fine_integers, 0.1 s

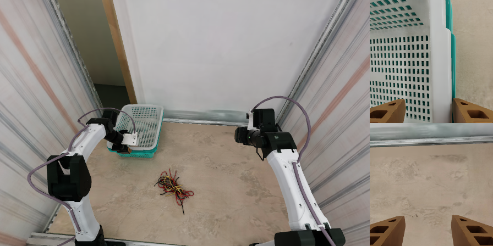R 402 -261 314, 70 5 -72, 0 -100 -7, 41. L 430 277 141, 26 -34 -90, -96 -2 -28, 42. Camera -89 -36 880, 69 4 -72, 7 -100 1
40174,-26053,31385,-28522,407,-11563,4090,42956,27670,14098,20982,-21696,6799,4165

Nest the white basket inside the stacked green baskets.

40168,-26049,31411,-28516,412,-11587,4206,41508,28623,15806,20967,-21443,6283,4184
